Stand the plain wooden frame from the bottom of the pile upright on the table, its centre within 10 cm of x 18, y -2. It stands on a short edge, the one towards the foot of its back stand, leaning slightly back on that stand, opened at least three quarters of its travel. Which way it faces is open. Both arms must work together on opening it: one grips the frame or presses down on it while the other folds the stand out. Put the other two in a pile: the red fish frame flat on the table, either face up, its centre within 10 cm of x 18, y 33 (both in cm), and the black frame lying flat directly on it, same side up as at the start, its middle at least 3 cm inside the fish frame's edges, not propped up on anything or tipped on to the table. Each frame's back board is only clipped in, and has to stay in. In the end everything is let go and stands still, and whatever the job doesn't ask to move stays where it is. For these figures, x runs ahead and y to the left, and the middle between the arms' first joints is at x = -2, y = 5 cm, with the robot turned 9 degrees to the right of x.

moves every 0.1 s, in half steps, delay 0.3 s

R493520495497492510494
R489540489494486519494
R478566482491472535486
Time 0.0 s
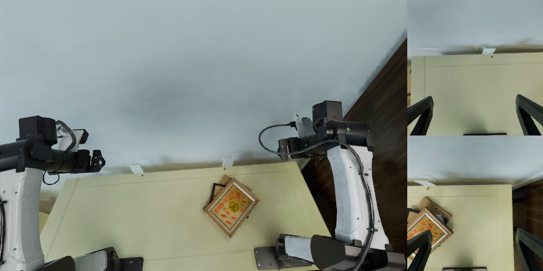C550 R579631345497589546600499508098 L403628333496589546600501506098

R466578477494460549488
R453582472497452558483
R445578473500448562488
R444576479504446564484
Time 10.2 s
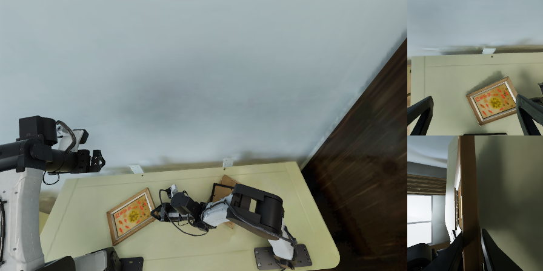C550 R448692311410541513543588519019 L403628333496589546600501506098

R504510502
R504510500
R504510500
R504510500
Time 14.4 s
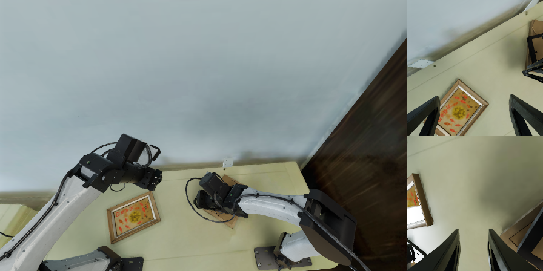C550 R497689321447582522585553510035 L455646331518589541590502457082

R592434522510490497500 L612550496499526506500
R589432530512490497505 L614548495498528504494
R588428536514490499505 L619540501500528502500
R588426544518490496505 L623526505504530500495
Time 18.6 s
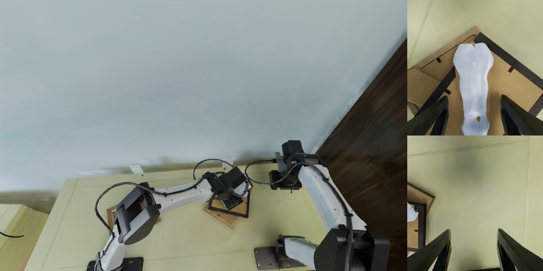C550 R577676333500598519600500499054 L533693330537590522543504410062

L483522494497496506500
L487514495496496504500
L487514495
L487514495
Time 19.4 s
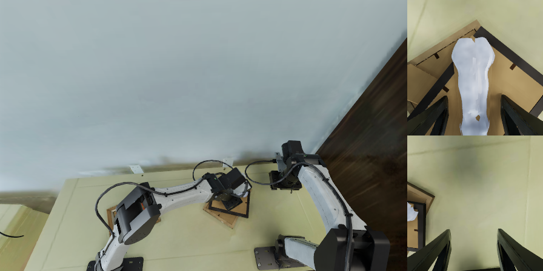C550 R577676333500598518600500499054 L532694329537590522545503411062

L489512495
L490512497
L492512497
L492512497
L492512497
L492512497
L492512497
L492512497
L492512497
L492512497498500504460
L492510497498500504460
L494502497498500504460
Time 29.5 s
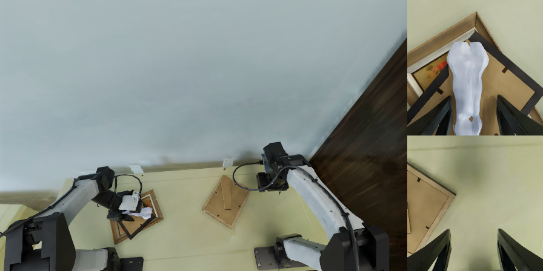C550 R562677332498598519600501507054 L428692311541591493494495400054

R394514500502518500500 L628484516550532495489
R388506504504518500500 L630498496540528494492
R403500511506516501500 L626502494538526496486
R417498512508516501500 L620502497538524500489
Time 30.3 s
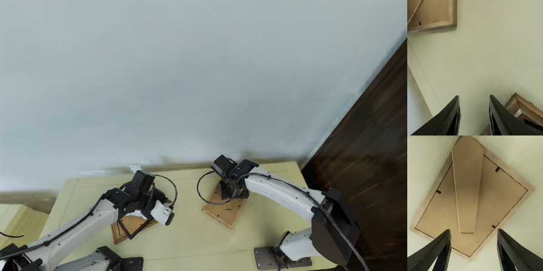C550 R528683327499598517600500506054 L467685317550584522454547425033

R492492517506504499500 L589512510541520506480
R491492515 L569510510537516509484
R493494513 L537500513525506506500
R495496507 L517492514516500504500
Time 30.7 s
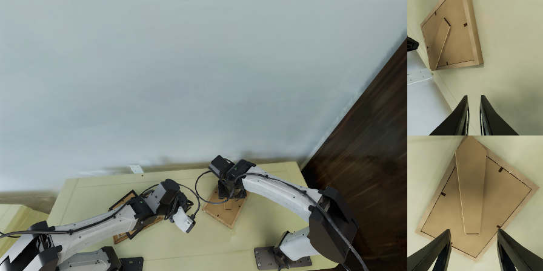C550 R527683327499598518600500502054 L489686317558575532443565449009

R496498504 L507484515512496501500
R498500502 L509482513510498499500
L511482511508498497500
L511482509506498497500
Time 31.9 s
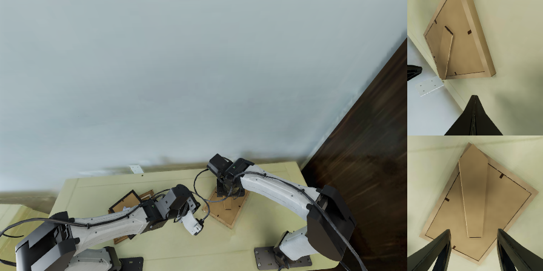C550 R525682329500598521600500501054 L495688319557573539438569462000

hold
R500516500 L508510501
R502532500498500500500 L514522501
R508562495494498497500 L520544500
R517590486489498493500 L520560500
R518588482487498493500 L510560499494496505500
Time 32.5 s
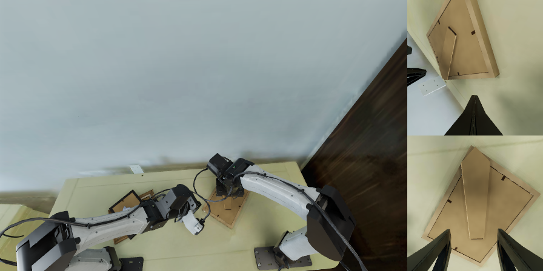C550 R524682330498597522600502501054 L496687319558571539439570463000

R520572480489498493500 L500554498494496505500
R517554484491498495500 L494544497494496505500
R515550487492498497500 L489546495494496505500
R517538484492498497500 L485542491492496505500
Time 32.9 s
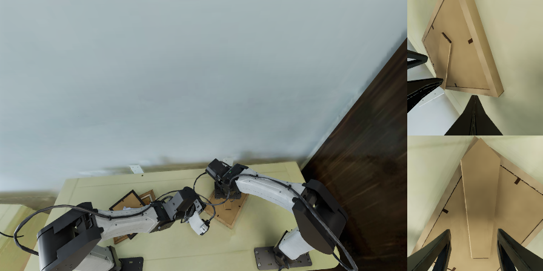C550 R523693331498598522600502501054 L501694320559570539439571464000

R518526482491498495500 L483536488493496507500
R518524482489500495500 L479530486493496507500
R518524482489500495500 L481528488493498507500
R518522482491500495500 L479528488493498507500
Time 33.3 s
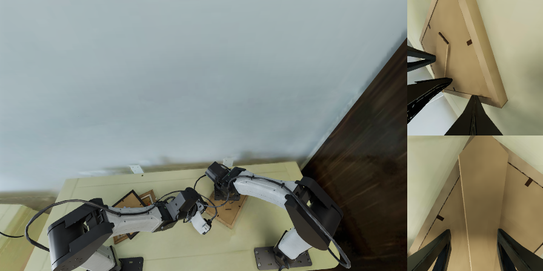C550 R523697331498597522600502502054 L503696322560569540440572465000

R518522482491500495500 L479528488493498507500
R518522482491500495500 L481526488493498507500
R518522482492500497500 L487518493494498505500
R518522482492500497500 L491512495
R518522482491500495500 L491512495
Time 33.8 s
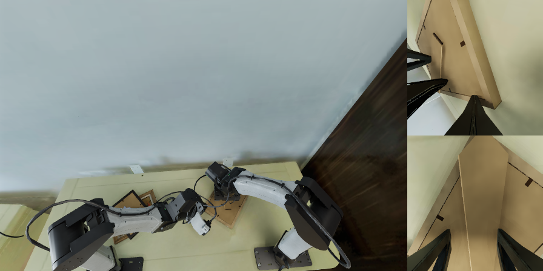C550 R523697331498597522600502502054 L502698321559571540439571463000

R519522484491500495500 L491512495
R519522484491500495500 L491512495
R519522484491500495500 L491512495
R519522484491500495500 L491512495
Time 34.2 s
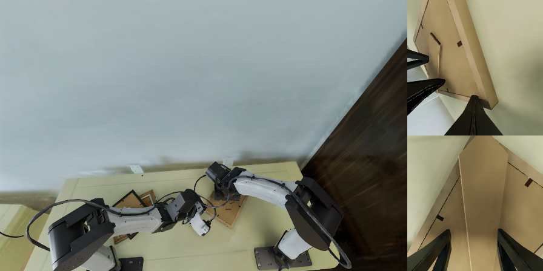C550 R523697331498597523600502502054 L502698321558571540440571463000

R519522484491500495500 L491512495
R519522484491500495500 L491510495
R519522484491500495500 L493510495
R519522484491500495500 L493510495
R519522484491500495500 L494508497
R519522484491500495500 L494508497
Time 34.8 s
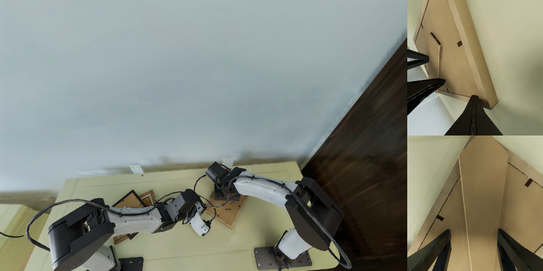C550 R523697331498597523600502502054 L502698321559571540440571463000

R519522484491500495500 L496508496
R519522484491500495500 L496508496
R519522484491500495500 L496508496
R519522484491500495500 L496508496
R519522484491500495500 L496508496
R519522484491500495500 L496508496
R519522484491500495500 L496508496
R519522484491500495500 L496508496
R519510484491500495507 L496508496
R519498486491500495507 L496508496
R519496488491500495500 L496508496
R511494493 L496508496
R502498498 L496508496
R500504498 L496508496
R502508498 L496508496
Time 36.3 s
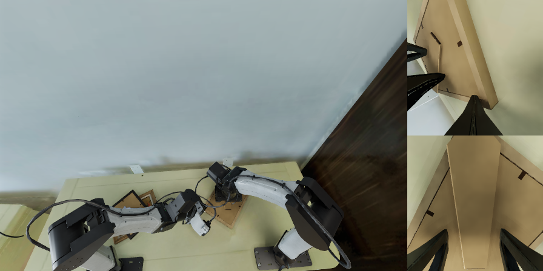C550 R525697330500598519600499502061 L502698321559571540440571463000

R502510498 L496508496
R502510498 L496508496
R504514496 L496508496
R504514496 L496508496
R505514493 L496508496
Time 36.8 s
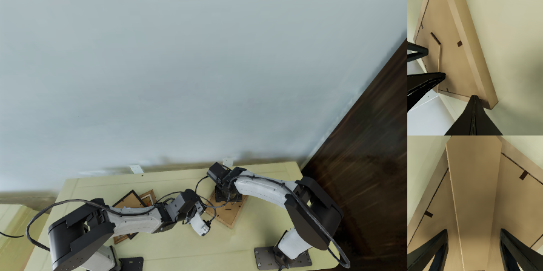C550 R525698330500598519600500502061 L502698321559571540440571463000

R507512491 L494508497
R507512491 L494508497
R507512491 L496508496
R507512491 L496508496
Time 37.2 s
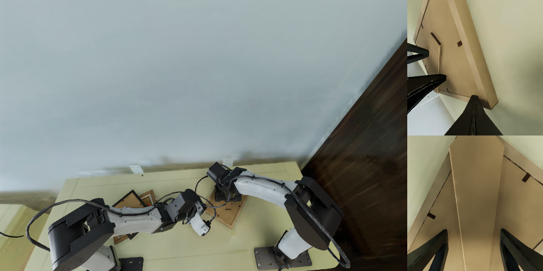C550 R525698330499598520600501502061 L502698321559571540440571463000

R507512491 L496508496
R507512491 L496508496
R507512491 L496508496
R507512491 L496508496
R507512491 L496508496
R507512491 L496508496
R507512491 L496508496
R507512491496500498460 L496512496
R507512491496500498460 L496516496
R507510489496500498460 L496516496
R505510489494500499465 L496516496
R505510487494500499465 L496516496
R503510490494500499466 L496516496
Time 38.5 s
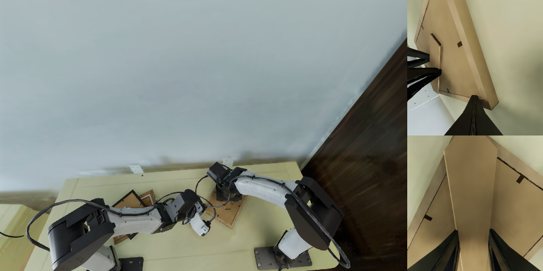C550 R525698331500598521600500502035 L502698321559570540440571463000

R508496495498502498490 L496516496
R510484503502506496490 L496516496
R503474512518508498490 L496516496
R494466521532510503490 L496516496
R499460516542512502490 L496516496
R501456514548512502490 L496516496
R503454512549512504490 L496516496
R503454512549512504490 L496516496
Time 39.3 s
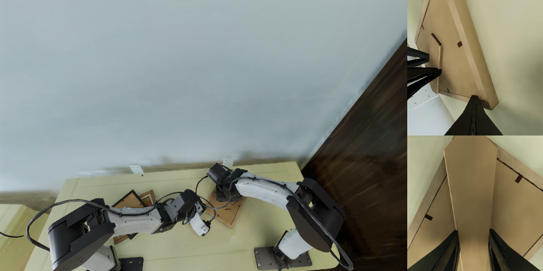C550 R525697331500597526600500502035 L502698321559570540441571463000

R503454510547512504490 L496516496
R503452508547512504490 L496516496
R501454506547512506490 L498516496
R501452506549510508490 L497516494
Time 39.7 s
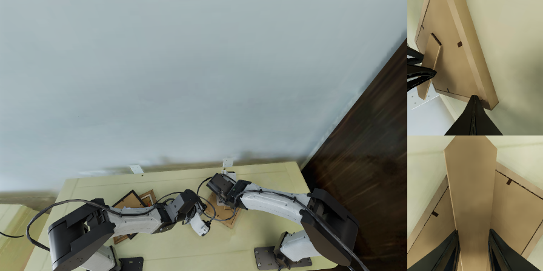C550 R525695330500589545600500501035 L502698321559570540441572463000

R502468498539504504490 L496516496
R505482489530498499490 L496516496
R503486492520498498490 L496516496
R503488494512500499490 L496516496
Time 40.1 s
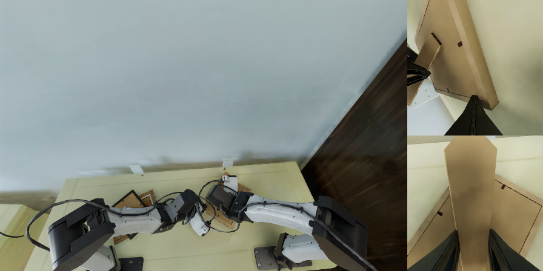C550 R525692329500579561600500501035 L502698321559570540441572463000

R504490496 L496516496
R504492496 L496516496
R504492496 L498516496
R504492496 L496516496
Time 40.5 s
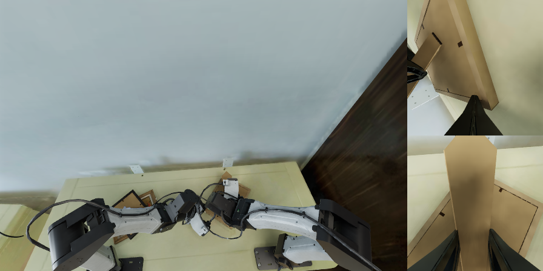C550 R525692329500573568600500501035 L502698321559570540441572463000

R502492498 L496516496
R502492500 L496516496
R500492500 L496516496
R500492500 L496516496
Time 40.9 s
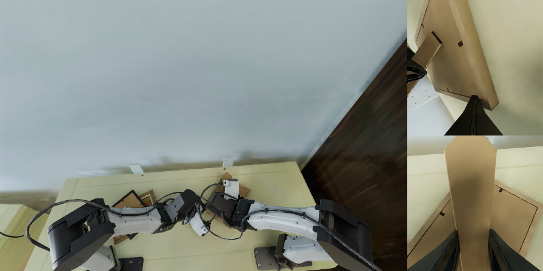C550 R526692328500573569600500501035 L502698321559570540441572463000

R498492502 L496516496
R498492502 L496516496
R498492502 L496516498
R498492502 L494516499
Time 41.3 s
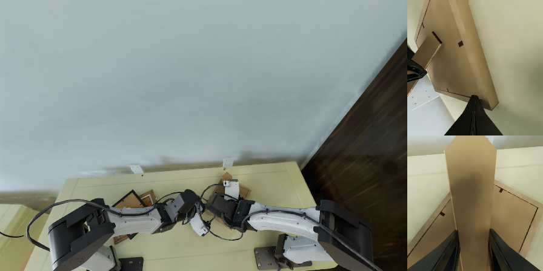C550 R526691328500572569600500501035 L502698320560570540441572463000

R496494502 L494516499
R496494504 L494516499
R496494504 L494516499
R498496502 L485490493
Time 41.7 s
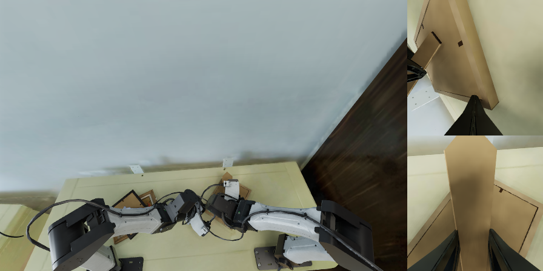C550 R526691328500572569600500501035 L502698320560570539441572463000

R498496502 L479462490
R498484502498502502490 L462444477
R498472500496504502490 L457426472506498495500
R484448499485506513490 L453412470511498487500
R464428501474508526490 L459396474516498478500
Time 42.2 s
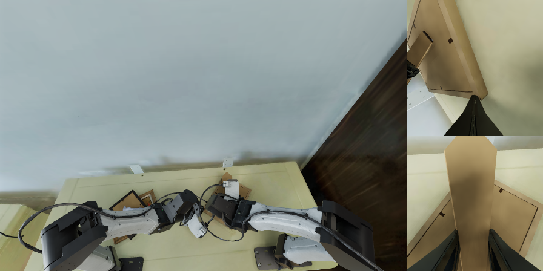C550 R526691327500572569600498502035 L497698317555575536436566460000

R450426503473510537490 L455400468516500478500
R450438505473512539490 L451408464514500481500
R464468501481510530490 L465414473514500481500
R474484500486508523490 L480420482514500481500
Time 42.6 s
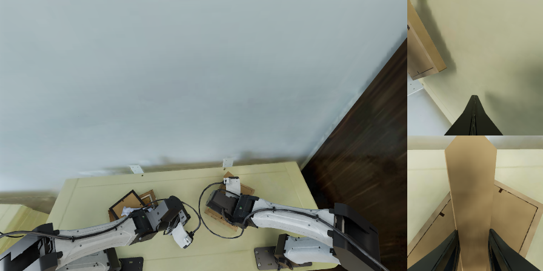C550 R527684326501578562600496503035 L483693308551579534433561458000

R480492502492508517490 L500434496512500483500
R482490506495508514490 L513446507512500483500
R483488508497508514490 L521450514513500485500
R483488508497508514490 L521454514511500485500
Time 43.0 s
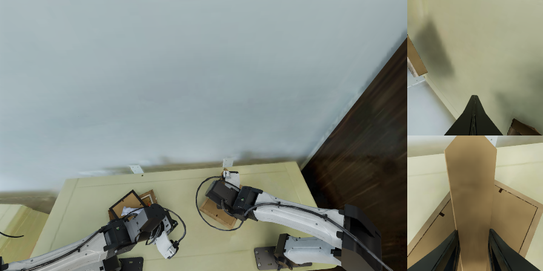C550 R524679325496583555600504501035 L472687300552578535434563458000

R487490507497508512490 L521452514511500485500
R490494505499506508490 L521452514511500485500
R494498503 L521458512511500487500
R496502500 L519460512509500489500
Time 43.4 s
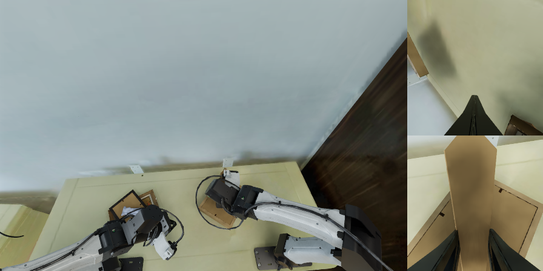C550 R523678325494584555600508499035 L472686300553577536435564459000

L515466511507500491500
L511476507505500493500
L504488504
L502496502
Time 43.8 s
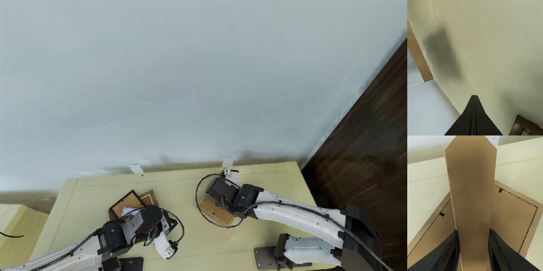C550 R522678326492584554599511497035 L474684301555574538437567461000

hold
hold
hold
hold
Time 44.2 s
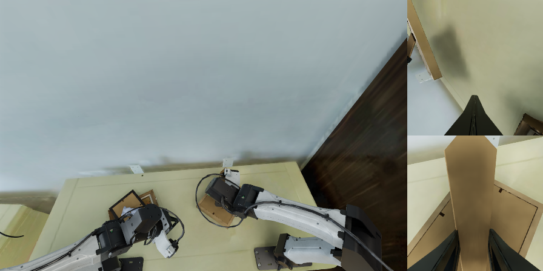C550 R522678326492583554599512497035 L474681301557572539439569462000

hold
R494492499490500505490
R486484495481502512490
R471470491464504523490
R460462486453506533490
R450462481445506539490
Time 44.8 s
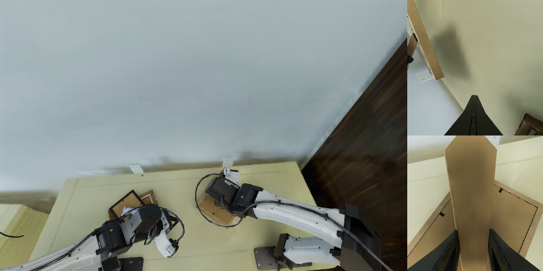C550 R521677326492585553599512496035 L475681301557572539439569462000

R441466473442506544490
R439472470440506546490
R439476466438504548490
R443482465436504550490
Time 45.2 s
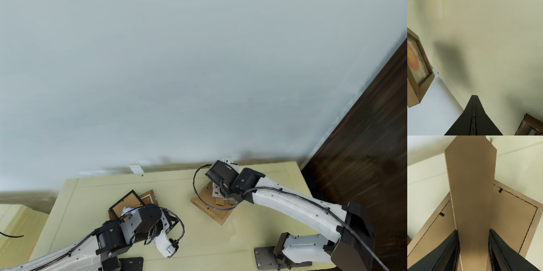C550 R516670326482592535596524488035 L475681301557572539439569462000

R446486463437504552490
R452496462437504554490
R455498466439502556490
R464512463437500552490
